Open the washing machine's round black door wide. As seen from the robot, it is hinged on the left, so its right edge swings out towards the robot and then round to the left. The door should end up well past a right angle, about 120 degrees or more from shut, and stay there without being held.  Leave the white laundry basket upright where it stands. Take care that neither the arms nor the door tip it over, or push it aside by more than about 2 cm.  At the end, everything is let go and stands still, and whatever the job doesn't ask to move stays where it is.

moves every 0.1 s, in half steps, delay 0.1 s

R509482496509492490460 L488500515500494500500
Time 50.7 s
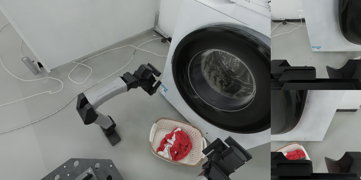C556 R599684280559567544560500420073 L527683381562565544559498419074

R518466492515484481460 L478500529500488500500
R527448491523474473460 L463500548500480500500
R531446493526466470461 L454500556500476500500
R531448506526458470483 L450498559500474500500
R529450516526454472500 L450498557500476500500
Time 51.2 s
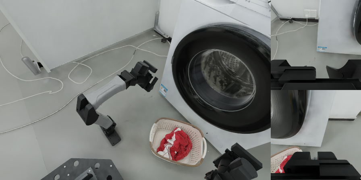C556 R605673276564550559567501426000 L520683390556565552569498428074

R527448522527448474500 L448498557500476502500
R527444523529446476500 L448498557500476502500
R528444526528444480500 L447502554498476501500
R530440528528442480500 L445508554495476503500
R525436529527440482500 L443512551495476505500
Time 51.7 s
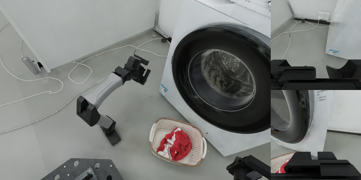C556 R613663277552529580584504445000 L508680402547563563581498442074

R520436526527440482500 L442514549493476504500
R518438525528440487500 L440514547493476504500
R516442525528440489500 L437512546493476504500
R522436528524440494500 L433514545490474506500
R524430529521442497500 L429514544490474506500
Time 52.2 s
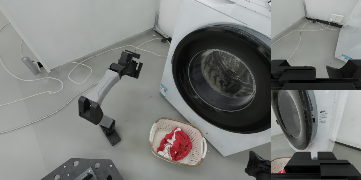C556 R620650281525510596597502475000 L495678413535562570590498457074

R515444522515454500500 L447518530488480505500
R509450527510462502500 L444520527488480505500
R511454536505468505500 L437520529488478505500
R515464537504474507500 L442520526489480503500
R500490548501482511500 L435520527489480503500
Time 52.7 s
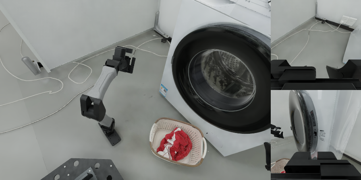C556 R626634286503502600600496497000 L482677421523563574596498471074

R485514560500486516500 L438520523487480503500
R484520564498490514500 L433518526487478503500
R486520561499496512500 L427518527487478503500
R498520547498502510500 L426522522487478503500
R498520539498502510500 L427522520485478502500
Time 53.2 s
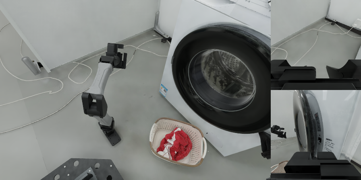C556 R621633296497501600600499503000 L468676427511564576599498487074

R494520525497502512500 L427522518485478502500
R483522518498498514500 L427522518485478502500
R471520507497496518500 L424524513485478500500
R463518499497496520500 L423526511485478500500
R450508487498496524500 L421526511485478500500
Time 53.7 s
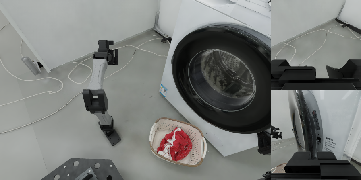C556 R622636298500502600600502500000 L452676432499566576600498502074

R435506479499496529500 L423526509485478500500
R415506468500494541500 L419526508485478500500
R404504463500494549500 L416526507484478498500
R422504474500492541500 L437528502486482498500
R418504473500492539500 L436530498484484498500
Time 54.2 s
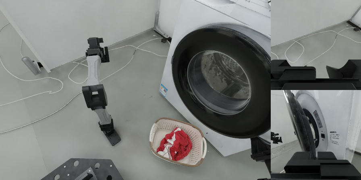C556 R611636291505502600598520495000 L435675435488567573598498518074

R418504475500492539500 L441532495484484498500
R414506474500492539500 L438528499486484497500
R430504482500490531500 L453528498486488497500
R437504488501490529500 L469530494486492497500
R440504491499490527500 L483530496486494497500
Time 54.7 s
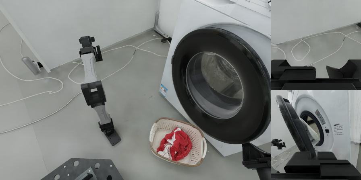C556 R602635286507501600593535493000 L424676436481568570596498528074

R440506491500492525500 L487528495488496497500
R444506492500490523500 L486528497488496497500
R448506495501490521500 L486528497488496497500
R452506496499490518500 L485528496488496497500
R455506497500490516500 L487530495488496497500
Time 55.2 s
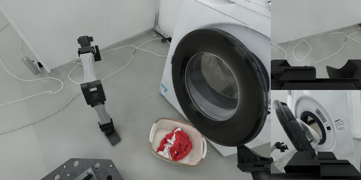C556 R597636284508501600590542492000 L422676436480569570596498529074

R453504496500488516500 L489530495488496497500
R453504496500488516500 L489530495488496497500
R459504500500488516500 L491530496488498497500
R465504501499488512500 L493528496488498497500
R467504502499488512500 L495528497488498497500
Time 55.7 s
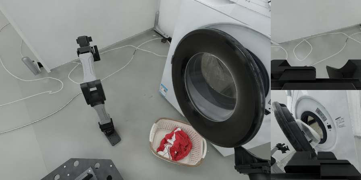C556 R594636283509501600589546492000 L421676436479569569595498530074

R468504502499488510500 L497528497488498497500
R468504502499488510500 L497528495488498497500
R470504503499488510500 L497530495488498497500
R470504503499488510500 L497528495488498497500
R470504503499488510500 L497528495488498497500
R470504503499488510500 L497528495488498497500
R470504503499488510500 L497528495488498497500
R470504503500488508500 L497528495488498497500
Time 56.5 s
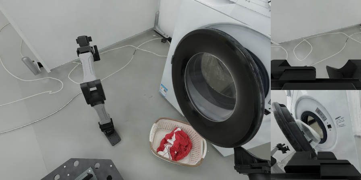C556 R594636283509502600588547492000 L421676436479570569595498530074

R474504504500490506500 L497526495490498498500
R476504504500490506500 L497520495492498498500
R478504505501490504500 L497518497494498499500
R482504506499490504500 L497518497494498499500
R482504506500490502500 L497518497494498499500
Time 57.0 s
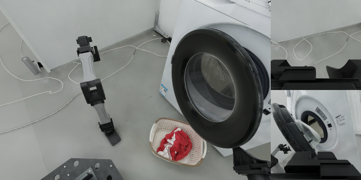C556 R593636282508502600587549492000 L421677436480571568595498530074

R482504506500490502500 L497516497494498499500
R482504506500490502500 L497516497494498499500
R482504506500490502500 L497516497494498499500
R482504506500490502500 L497516497494498499500
R482504508500490502500 L497516497494498499500
R482504506500490502500 L499514496
R482504506500490502500 L499510496
R482504506500490502500 L501504496
R482504506500490502500
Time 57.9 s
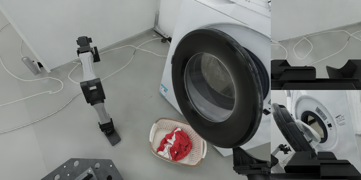C556 R593636282508502600587549492000 L420679436479572566595499531074

R482504506500490502500
R504506507499484510500 L482504497498496500500
R528508511501480519500 L466504497498492500500
R533508531501472529500 L441506497496486499500
R538508553500472533500 L428504498498484500500
R513506555498476524500 L425502495498482500500
R485502550498480514500 L428500492498482500500
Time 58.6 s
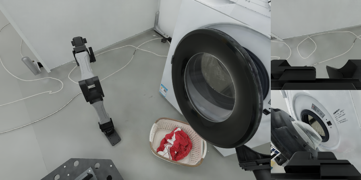C556 R595637289491502600578562506000 L408681435474574562591499541074

R458500518501490504500 L426502489498482500500
R439500495499494504500 L421502488496482499500
R449500491 L447502490499488498500
R437498488 L445506488497488497500
R431502488 L442508483497486497500
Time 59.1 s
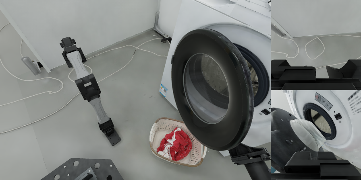C556 R585635290485501599577563510000 L393683431466575556585499552074

R427512485500498502500 L434506485499486498500
R422512488499494504500 L426510481497484497500
R423512493499492504500 L422514474497482497500
R421512494499490506500 L422514474497482497500
R420512498498488508500 L427516469497484497500
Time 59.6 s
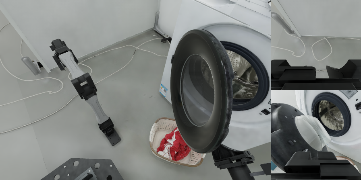C556 R567635287481501598578561515000 L377685427461577550578499563074

R419512500498488510500 L428516467497484497500
R419514502498486510500 L428516465497484497500
R420514506496488509500 L443514473497486497500
R423514509496490509500 L457512481497490497500
R433514512496492509500 L472508487499494498500
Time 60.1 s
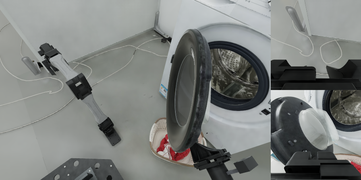C556 R545634286467501594575561526000 L361689419456579543569499572074

R438516517496496507500 L476506488499496498500
R441516522496498507500 L478506488499496498500
R469516523496504509500 L487504495
R519516515494512509500 L493504496
R561516512494520509500 L500504498
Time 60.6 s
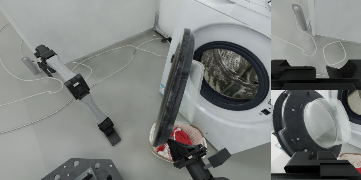C556 R530634287457500590572560534000 L357689418456580541567499574074

R596516512494522509500 L501502502
R604514506497518505500 L501500504
R613512504497514503500 L501502504
R607506517500510500500 L501500504
R599500532501506496500 L501500504
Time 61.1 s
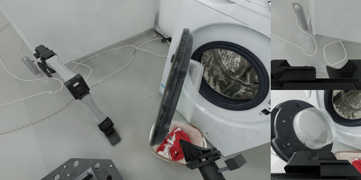C556 R549637287469502595571567522000 L358689417456580541567499574074

R593494540504504491500 L501500504
R572492533505506489500 L500500506
R562496549505502489500 L500500506
R555496566504498493500 L501500504
R559496583502496492500 L501500504
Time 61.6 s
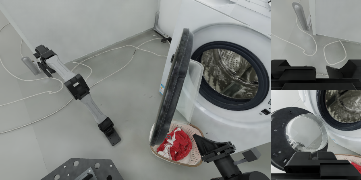C556 R559636294464501593571566526000 L358689417456580541567499574074

R557502593501498494500 L501500504
R547506599501498494500 L501500504
R535508579503502495500 L501502504
R520506559504508493500 L501500504
R508504539504512493500 L501500504
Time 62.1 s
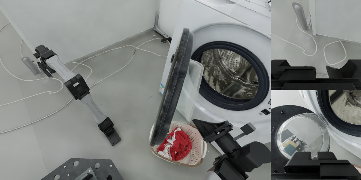C556 R561637308455502589567567532000 L358689417456580541567499574074

R499502529504512493500 L501500504
R491502520504512493500 L501500504
R486504513503512495500 L501500504
R479506511503510495500 L501500504
R468508510503508497500 L501500504
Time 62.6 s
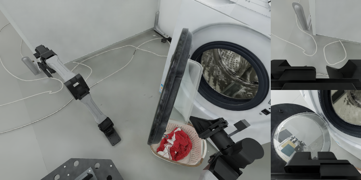C556 R556636310457502590569565532000 L358689417456580541567499574074

R462508511501508496500 L501500504
R447508515500508498500
R435508518500506500500
R441510520498508500500
R440512524498510501500
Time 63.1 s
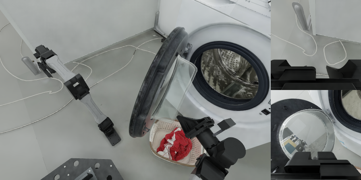C556 R539635311453501588569562536000 L357690417456580541567499574074

R444514531498514501500
R445520537495516503500
R468522535493516504500
R469522541493518504500
R469524550493522502500
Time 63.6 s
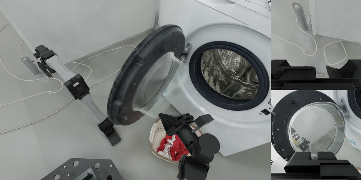C556 R525634313452500587569561538000 L357690417456580541567499574074

R456524559493522502500
R471526550493520502500
R477526558493522502500
R478526569495526503500
R469526581495526503500
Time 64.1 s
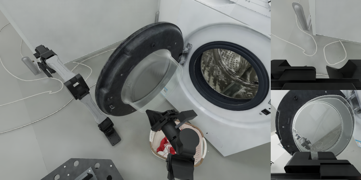C556 R511634318453500588569562537000 L357690417456580541567499574074

R477526573496522501500
R479524581496524501500
R480516586500526500500
R468502591504526501500
R480500579506522500500
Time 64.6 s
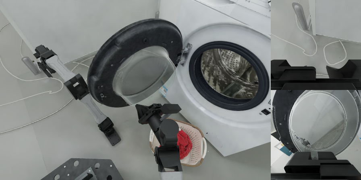C556 R499638327456502590570563533000 L357690417456580541567499574074

R483500582506522500500
R483498589506524500500
R473492598508524500500
R482492584508522500500
R488494588510524501500
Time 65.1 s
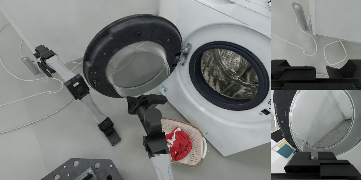C556 R489639339459502591571563530000 L357690417456580541567499574074

R491492593510524501500
R480490602510524501500
R488496586508520500500
R494496589510524501500
R497496592510526501500
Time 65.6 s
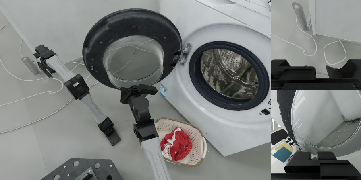C556 R483639351464501593572563527000 L357690417456580541567499574074

R497494584510524501500
R498502580508522500500
R503508577506522500500
R514506543507520498500
R520512509505518497500
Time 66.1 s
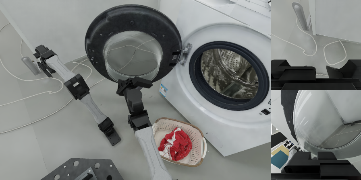C556 R480638362470497595573563525000 L357690417456580541567499574074

R531516469505516497540
R536514441503514497540
R539496429507512498540
R532478455511512499540
R529482466511512499528
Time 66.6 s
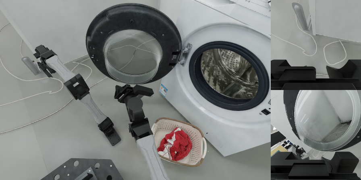C556 R483640350471498596574563523057 L357690417456580541567499574074

R525500475507512498516
R525520475501512496500
R524520479501510496500
R522510485503510497500
R521506489503510497500
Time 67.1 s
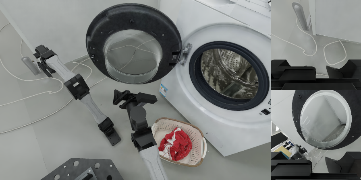C556 R485640343472496596573563524073 L357690417456580541567499574074

R520506493503512497500
R518508492503512497500
R518510492501510496500
R520510495501510496500
R519510499501512496500
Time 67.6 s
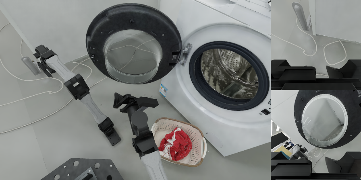C556 R486639339472495596573563525073 L357690418456580541567499574074

R517512504501512496500
R516516510499510496500
R515516512499510496500
R515516512499510496500
R515516512499510496500
R515516512499510496500
R515516512499510496500
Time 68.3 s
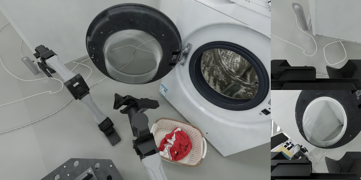C556 R486639339472495596573563524073 L357690418456580541567499574074

R515514512499510496500
R512508509501508496500
R508504508502506499500
R506502508
R505502505
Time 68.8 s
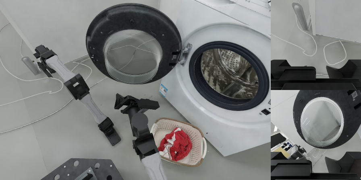C556 R487641339475496597575562522073 L357690418456580541567499574074

R503500505
R503500505
R503500505
R503500505
R503500505
R503500505
R503500505
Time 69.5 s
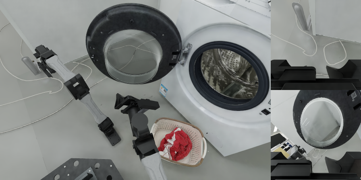C556 R487640340476495597575562522073 L357690418456580541567499574074

R501502504
R501504502
R500504502
R501504502
R500504502
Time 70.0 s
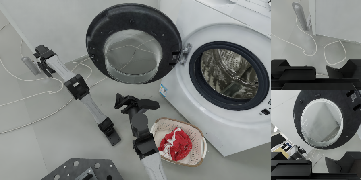C556 R488640340476494597575562522073 L357690418456580541567499574074

R501504502
R500504502
R500504502
R500504502
R500504502
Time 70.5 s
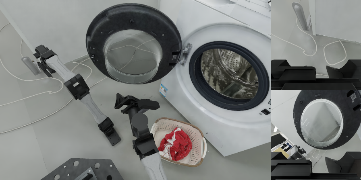C556 R488640340476494597575562522073 L357690418456580541567499574074

R500504502
R500504502
R500504502
R500504502
R500504502
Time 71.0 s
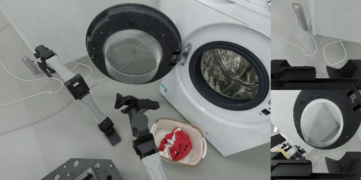C556 R488640340476494597575562522073 L357690418456580541567499574074

R500504502
done
